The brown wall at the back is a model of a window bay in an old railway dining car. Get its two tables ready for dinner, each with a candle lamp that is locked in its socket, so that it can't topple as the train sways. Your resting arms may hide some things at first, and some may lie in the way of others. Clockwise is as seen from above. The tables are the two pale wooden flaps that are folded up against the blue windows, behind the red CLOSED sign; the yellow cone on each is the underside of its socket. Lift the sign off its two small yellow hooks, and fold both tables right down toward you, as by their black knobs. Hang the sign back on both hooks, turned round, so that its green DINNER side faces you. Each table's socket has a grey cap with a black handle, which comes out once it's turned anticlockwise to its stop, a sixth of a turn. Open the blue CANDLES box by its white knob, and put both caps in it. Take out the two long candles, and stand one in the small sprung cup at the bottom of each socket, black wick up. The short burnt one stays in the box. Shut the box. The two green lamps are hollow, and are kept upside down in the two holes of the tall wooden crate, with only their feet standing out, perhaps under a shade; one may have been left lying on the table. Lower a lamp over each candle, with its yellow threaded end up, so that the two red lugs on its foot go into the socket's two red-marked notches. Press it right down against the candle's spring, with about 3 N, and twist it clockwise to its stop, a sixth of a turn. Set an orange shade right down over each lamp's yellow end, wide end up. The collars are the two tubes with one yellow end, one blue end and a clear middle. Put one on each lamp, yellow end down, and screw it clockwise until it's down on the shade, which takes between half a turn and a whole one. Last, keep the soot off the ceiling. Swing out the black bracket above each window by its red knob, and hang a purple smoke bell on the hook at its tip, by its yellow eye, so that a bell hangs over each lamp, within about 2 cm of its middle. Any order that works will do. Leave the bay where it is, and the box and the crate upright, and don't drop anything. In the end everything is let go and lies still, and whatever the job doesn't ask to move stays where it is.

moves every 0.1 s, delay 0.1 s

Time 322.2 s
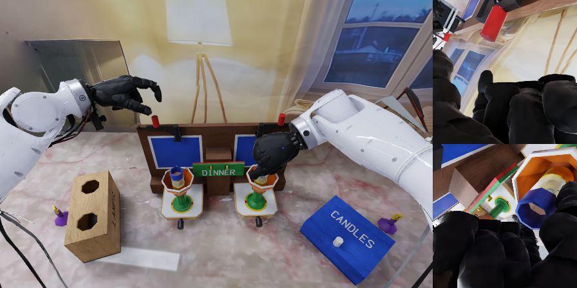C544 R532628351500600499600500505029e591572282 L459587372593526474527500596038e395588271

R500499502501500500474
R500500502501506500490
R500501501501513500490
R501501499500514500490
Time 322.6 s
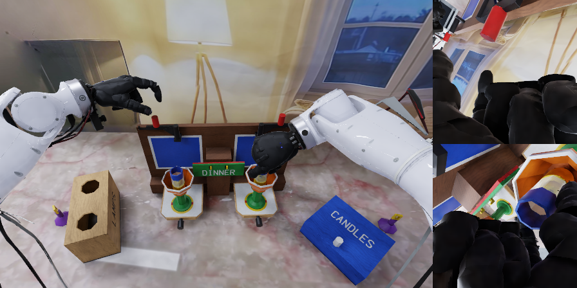C544 R531628352500600499600500498029e592572281 L459587372593526474527500596038e395588271

R501501498500513500490
R501501498500512500490e514503487
R501501498500512500490e514500488
R502502498500517499490
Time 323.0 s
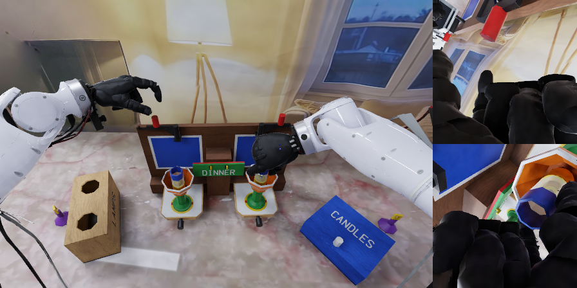C544 R532628352500600499598500478029e598577274 L459587372593526474527500596038e395588271

R501501498500522499490
R501501497500524500490
R501501497501525500490e515505480
R500501496500525500490e513501483
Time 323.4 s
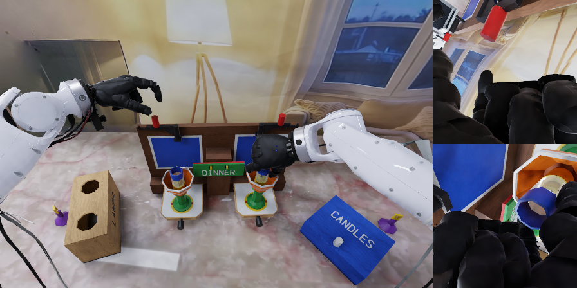C544 R532628352500600499585500447029e603581267 L459587372593526474527500596038e395588271

R501502496500524499490
R500502496500524500490
R500501496500524500490
R500501496500524500490
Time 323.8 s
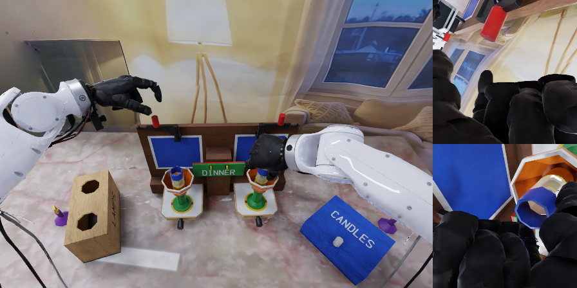C544 R532628352500600500560500420029e606582262 L459587372593526474527500596038e395588271

R499500496500524500490
R499500497499525500490
R499500498500525500490
R499499499500524500490
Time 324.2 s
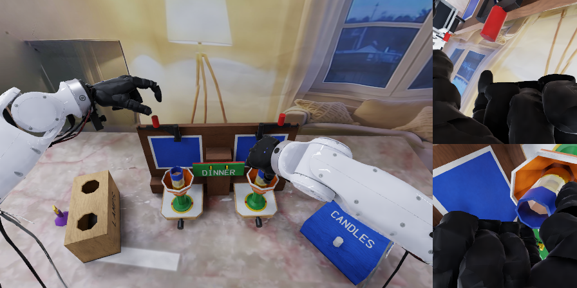C544 R532629351500600499527499404029e603587262 L459587372593526474527500596038e395588271

R499500498500524500490
R499499499500525500490
R499499499500525500490
R499499499500525499490
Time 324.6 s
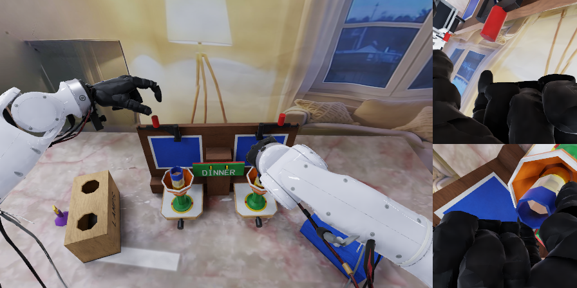C544 R532629350499600500490500400029e596591267 L459587372593526474527500596038e395588271

R499499499499525499490
R499499499499515500490
R499499500500504500490
hold
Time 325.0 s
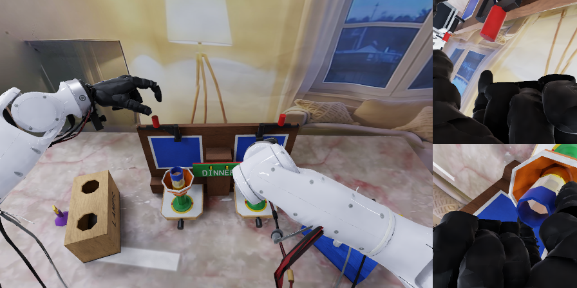C544 R532629350500600499464499407029e588593273 L459587372593526474527500596038e395588271

hold
R499499500500500500524
R500499500500500500524
R500499500500500500519
hold
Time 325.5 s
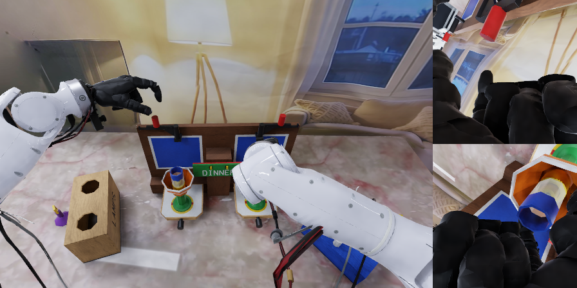C544 R532629350500600499464499407046e588593273 L459587372593526474527500596038e395588271

hold
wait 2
R500499500500492500500
R500499501500485500500
R503500501500478500500
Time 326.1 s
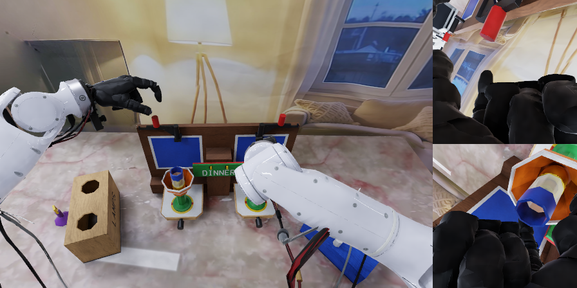C544 R531628350500600499472499404048e590593271 L459587372593526474527500596038e395588271

R503501500500473500500
R505501500500472500500
R505501500500472500500
R505500501500472500500
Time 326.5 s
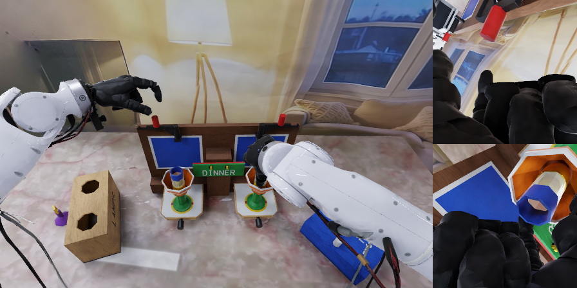C544 R531628350500600499512499401048e599589265 L459587372593526474527500596038e395588271

R506501501500472499500
R506500502500485499460
R506501502500498500460
R501501500500501500474
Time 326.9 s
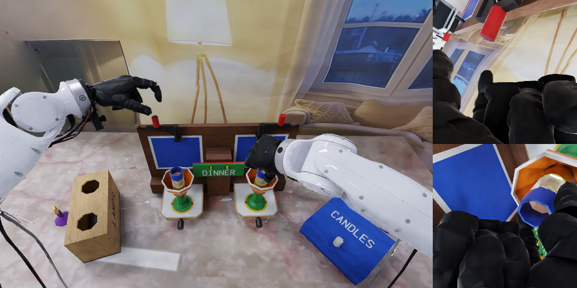C544 R532628351500600499541499409029e605585261 L459587372593526474527500596038e395588271

R501501500500500500475
R501501500500500500475
R501501500500507500490
R501502500500513500490
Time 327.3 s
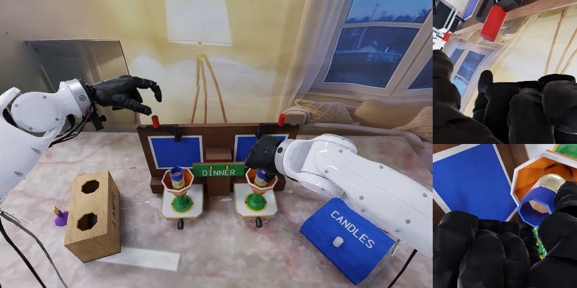C544 R532628351500600499539500408028e605585261 L459587372593526474527500596038e395588271

R499502499500519500490
R499502499500524500490
R498501498500525500490
R498501498499524500490
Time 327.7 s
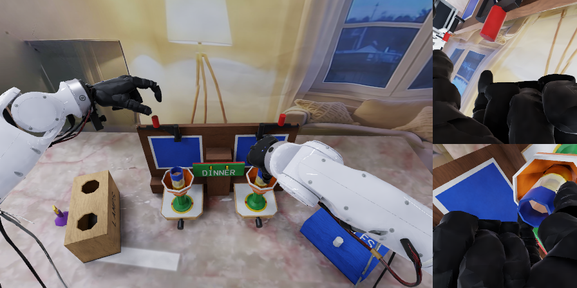C544 R533628351500600500510500400028e601589264 L459587372593526474527500596038e395588271

R498501498499514500490
R498501499500504500490
hold
hold
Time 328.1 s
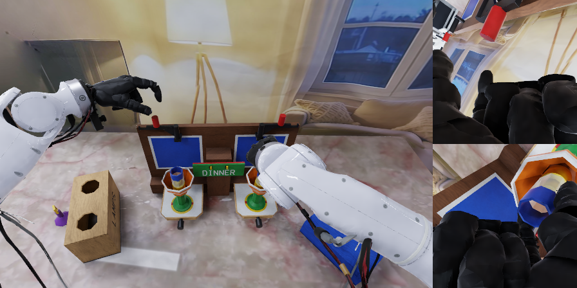C544 R532628350500600500493500400028e596591267 L459587372593526474527500596038e395588271

hold
R500501500499500500527
R500501500499499500527
R500501500500500500520
hold
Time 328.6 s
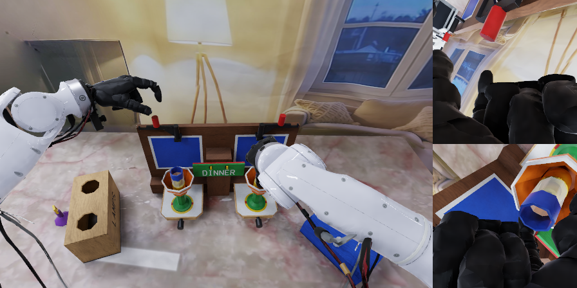C544 R532628350500600499493499400049e596591267 L459587372593526474527500596038e395588271

hold
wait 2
R498492500 L501511500
R497484500 L502521499500501501500
R497484502 L502519499
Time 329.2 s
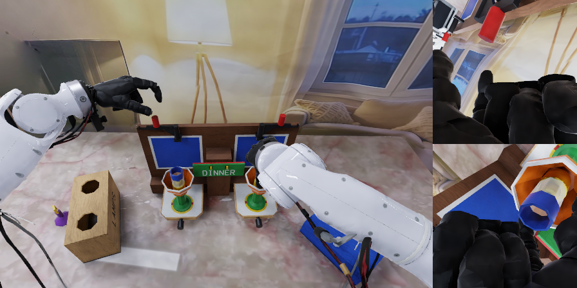C544 R532627350500600499492499400050e596591267 L460588372593526474528499596038e395589271

R497484502 L501513499
R497483501 L500508500
R496481502 L500509499
R497484502 L501508499
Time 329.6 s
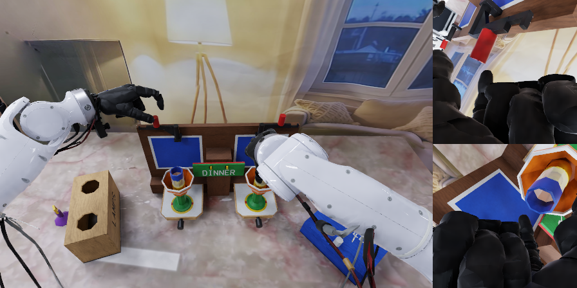C544 R531622350500600499492499400050e596589269 L460593371593526473528500596038e396590270

R497488502 L501507499
R498489502 L501506500
R498490501 L500505500
R499493501 L500507499
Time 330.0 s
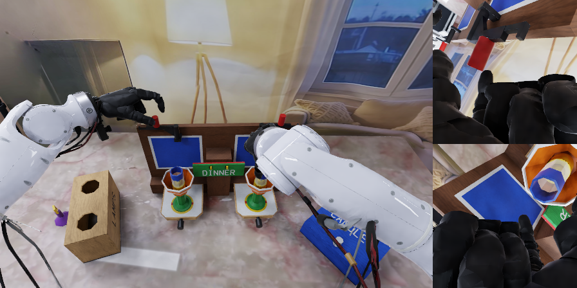C544 R531618350500600499492499400050e595588270 L460595371593526473528500596038e396591270

R499496501 L500509499
R500498501 L500508500
R500498501 L501505500499500500463
L501502500500500500463
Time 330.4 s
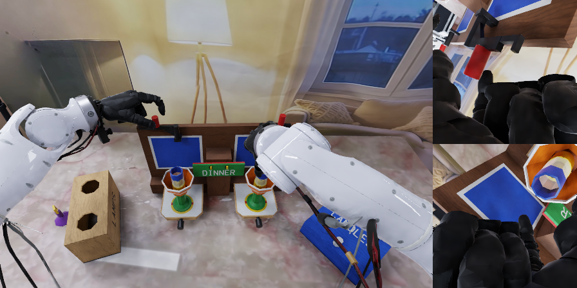C544 R530617350500600499492499400050e595588271 L460597371593526473528500596026e396591269

L500502500500500500490
L500502500500500500490
L500502500499500500490
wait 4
L500501500500500500509
hold
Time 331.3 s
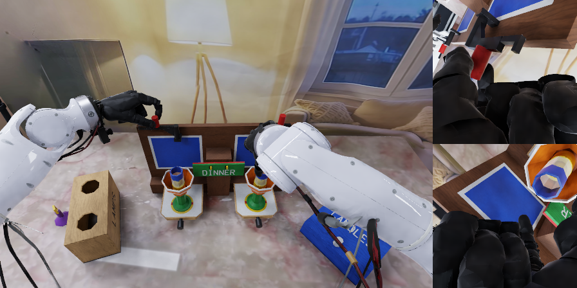C544 R530616350500600500492500400050e595588271 L460597371593526473528500596014e397591270

hold
hold
hold
L500501496500496500500
L501501492500492500500
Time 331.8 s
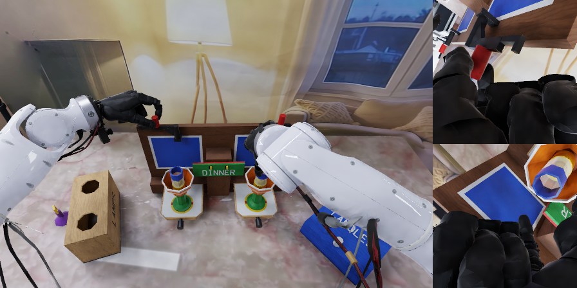C544 R530616350500600500492500400050e595588271 L460597371593526474527500596014e396592268

L503501484500489501500
L505501479500486501500
L509501478500486501500
L512502479500486501514
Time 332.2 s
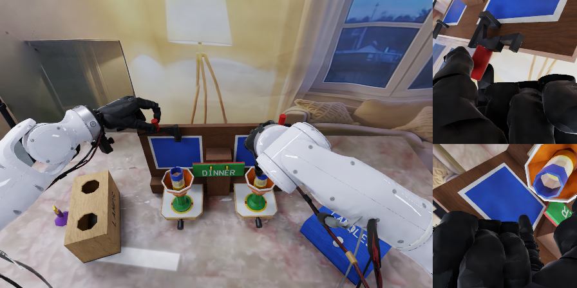C544 R530616350500600500492500400050e595588271 L461597367596526493508500600013e391594259

L516501481501486500500
L518499483501487500492
L513495489501493500488
L513495492501494499495
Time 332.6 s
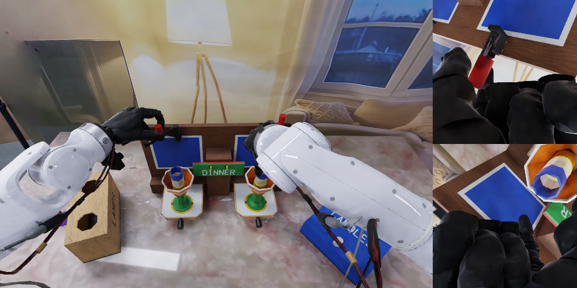C544 R530616350500600500492500400050e595588271 L465599361596527512487501599015e389596251

L512495495501492499500
L514495494501493499500
L513495495501496499500
L513495496501496499500
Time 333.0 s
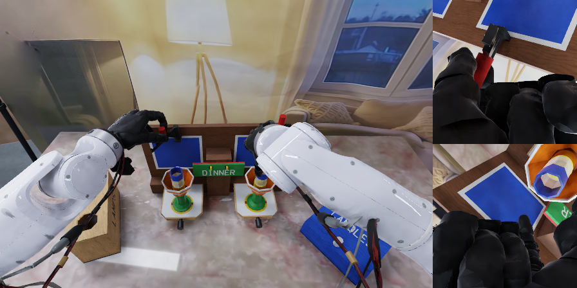C544 R530616350500600500492500400050e595588271 L468599360593527524475501597011e390598251

L512495497501495500500
L513495497501496500500
L514496497501496499500
L510496497
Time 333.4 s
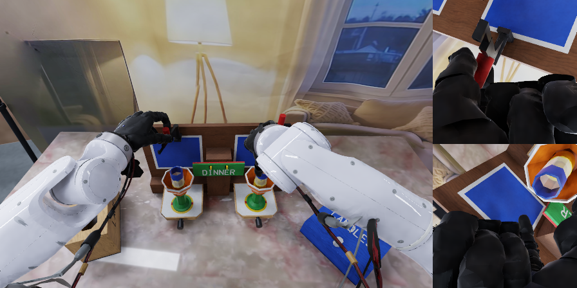C544 R530616350500600500492500400050e595588271 L471599360591527532467500594011e393601252

L507496498
L503495499
L503495498
L503496499
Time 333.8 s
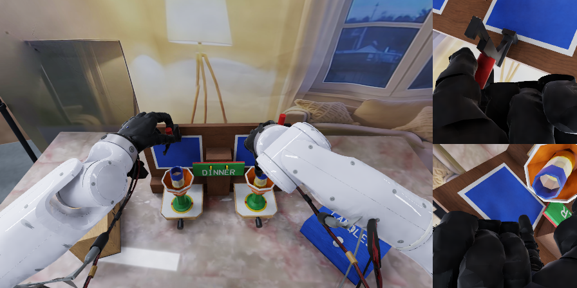C544 R530616350500600500492500400050e595588271 L473599359590527533465501594010e394602252

L503496499
L502496499
L502496499
L502496499
L501497499
L501497500
L500498500
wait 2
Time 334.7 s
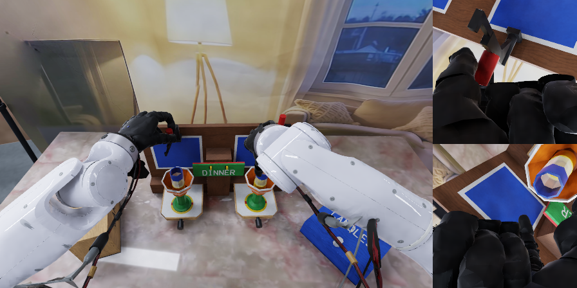C544 R530616350500600500492500400050e595588271 L474598359591526532466500594010e394602253

hold
L500501501500497500500
L501501501500495500500
L505501500500493500500
L506501500500491500500
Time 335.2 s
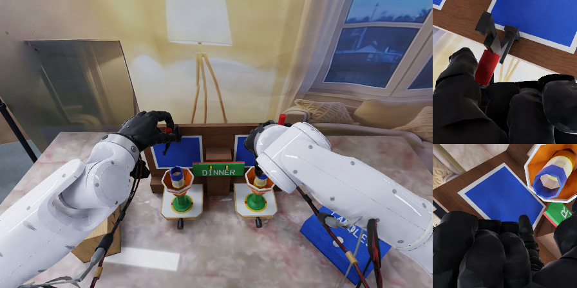C544 R530616350500600500492500400050e595588271 L473597360589526537461499592010e395603253

L505501499499495500500
L504501498
hold
hold
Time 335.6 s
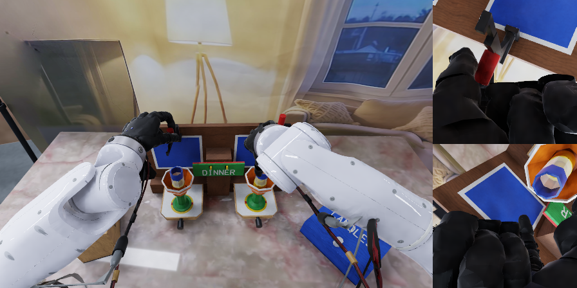C544 R530616350500600500492500400050e595588271 L474597360587526543456500590010e398604254

hold
hold
hold
hold
L501501500500500500530
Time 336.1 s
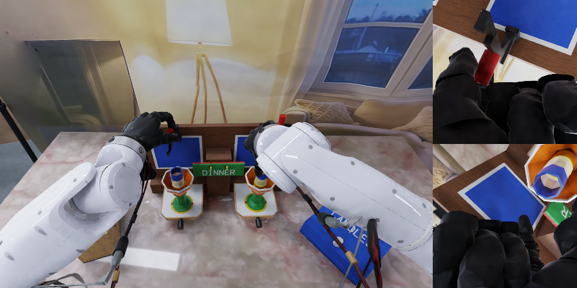C544 R530616350500600500492500400050e595588271 L474597359586526543456500590010e398604254

L500501500500500500530
L500501501500500500515
L498500501
L498501501
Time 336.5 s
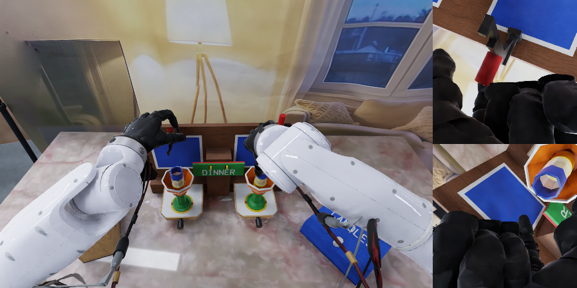C544 R530616350500600500492500400050e595588271 L475597359587526542456500590035e398604254

hold
hold
L498491500
L498482500
L495474498502500502500
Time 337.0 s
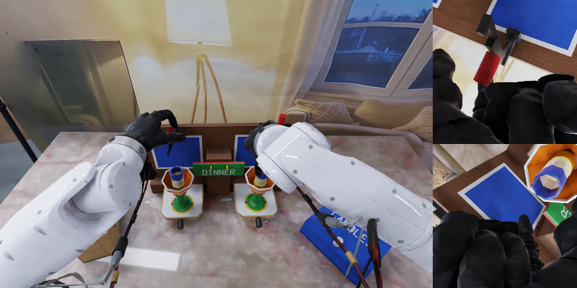C544 R530616350500600500492500400050e595588271 L475596359587527542456501590035e397603255

L491473496502500504500
L483485491503501509500
L478495488505502513500e480486483
L474508484504503517500e477484475
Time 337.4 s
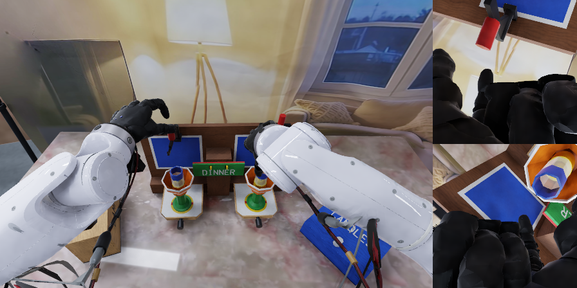C544 R530616350500600500492500400050e595588271 L470589357584533543457493590035e392597255

L473515482504503518500
L471518482504502518500
L472520482503503518500
L473521484502503519500
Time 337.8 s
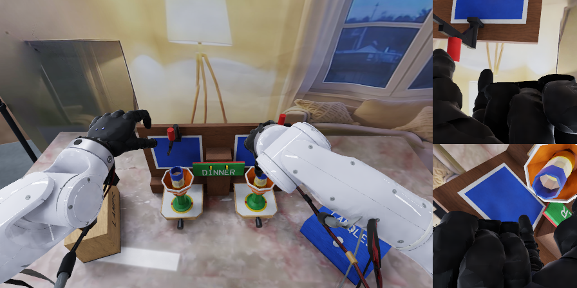C544 R530616350500600500492500400050e595588271 L458594351576550542464477591035e382589245

L472522485503502519500
L484514491502501511500
L484516492501501511500
L478518491502502516500
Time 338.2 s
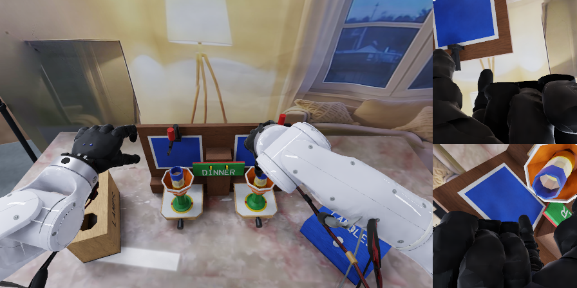C544 R530616350500600500492500400050e595588271 L449601347565563544473466590035e376577239

L483516492500502512500
L482519493500501511500
L477522494502502514500e496481495
L481519495501501511500
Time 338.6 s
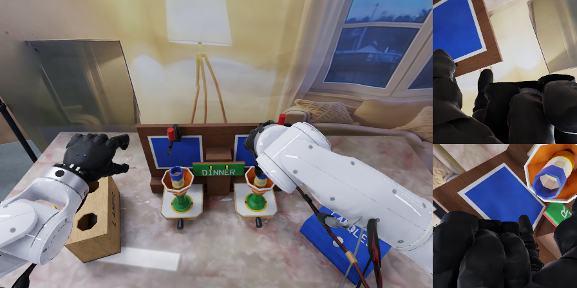C544 R530616350500600500492500400050e595588271 L441607344553572545482458589036e373569237

L480519495500501511500
L475520495502502515500
L479520495501501512500
L479521494500501511500
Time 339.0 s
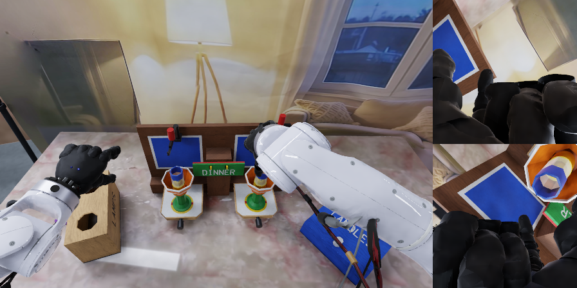C544 R530616350500600500492500400050e595588271 L433614343541579546492453588036e372562236

L475522494501502514500
L478519495501502512500
L478519494501502512500
L473520493501503514500
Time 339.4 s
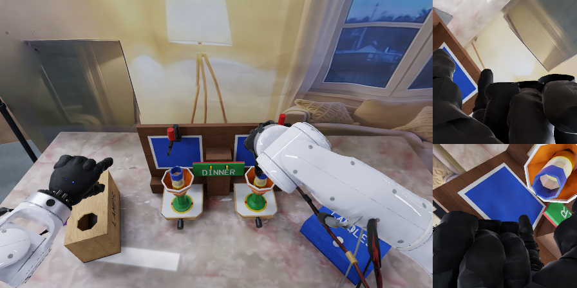C544 R530616350500600500492500400050e595588271 L425621341529583547503450586036e371559236

L477519493500502511500
L476516492500503512500
L472516490501504514500
L474515491501502512500
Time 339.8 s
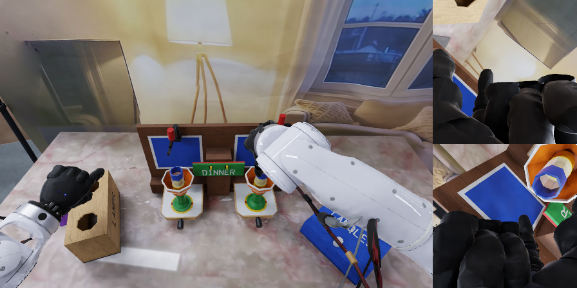C544 R530616350500600500492500400050e595588271 L415627339516586548516449585036e371555236

R500492502497498503500 L474514490500503511500
R500483504495496507500 L470513488500504513500
R503481507498497506500 L472511490500503512500
R507479507497497507494 L474511489499503512500
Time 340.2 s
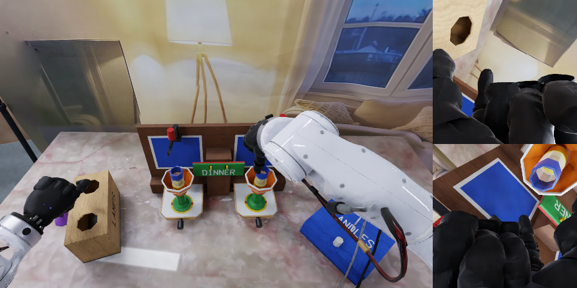C544 R529613351494600495497495400050e596586271 L405631336504587550529451583036e371550237

R506476505494495510494 L470511488499504514500
R508476508497498508500 L473510489499503512500
R509477509498498509500 L473512490499504512500
R508476508496495512500 L470513489499505514500
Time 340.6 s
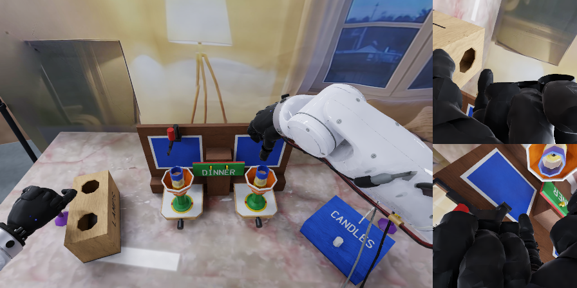C544 R530604352482598488505489401046e598584271 L394635332492586550541457581036e372547238

R511479510497497510500 L473512490499503511500
R511482513498497510493 L476516491498503511500
R510484514498495513493 L475521492497505514500
R511487513499498510500 L479518494498503511500
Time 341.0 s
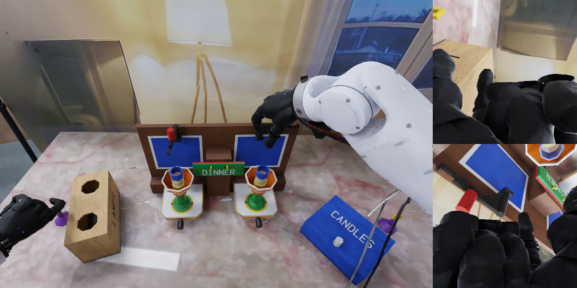C544 R532596355467593482516486402040e599582270 L384641329480584550554467578036e372548238

R511490514499498510500 L483521497498504510500
R508491515499495513500 L485529498497506512500
R510493514499498511500 L485524499497504509500
R509496512500498511500 L491524504497505508500
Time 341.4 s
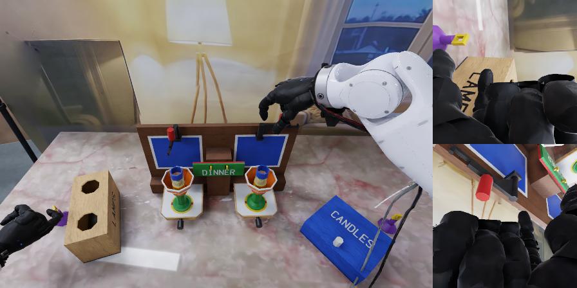C544 R536591361454586479523489403039e600582270 L378651327470582549564480574036e371556236

R507496512500496511500 L497527507497507509500
R509498512500497510500 L498525508498505507500
R505499507500499506500 L498512507499502504500
R504499505500499505500 L499508507500502503500
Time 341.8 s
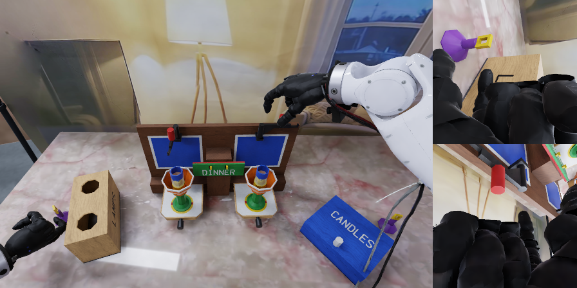C544 R538590365443579478529494404039e599583270 L377661328465581548572491569036e372568232

R503499505500498506500 L502511507499504504500
R504500505500499506500 L502512506499503503500
R503501504500500504500 L502508506499502503500
R503501503500500503500 L502508504499502502500e502507504
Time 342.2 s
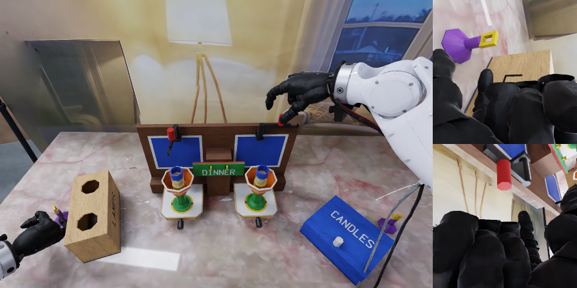C544 R539589366438575477531497405039e598583270 L377665331463579548575496565036e374574232

R502500503500499503500 L502507504499502502500
R502500503500499503500 L501506504499502502500
R502500503500499503500 L502506504499502502500
R502499503500499503500 L502507503499502502500
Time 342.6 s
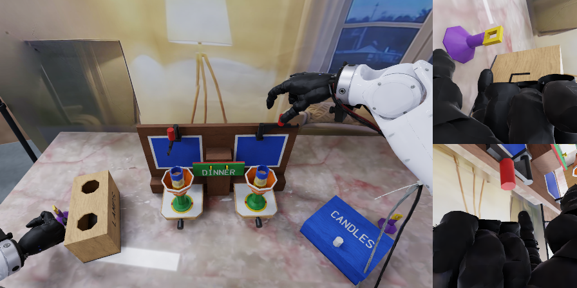C544 R540589367435572476533499406039e598584271 L378668332462579548577499563036e374576233

R502500502 L501504502
hold
hold
hold
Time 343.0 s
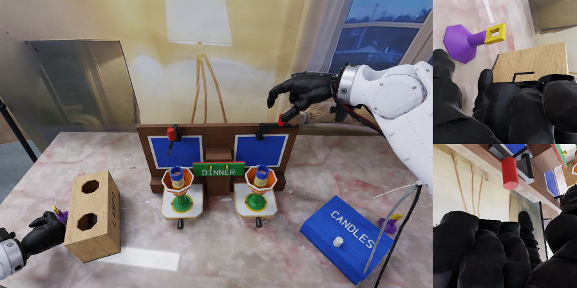C544 R540589368434571476534499406039e598584271 L378669333461579548578501562036e375579233

hold
L495505510
L490509520
L491505518
L491502517
L492504517
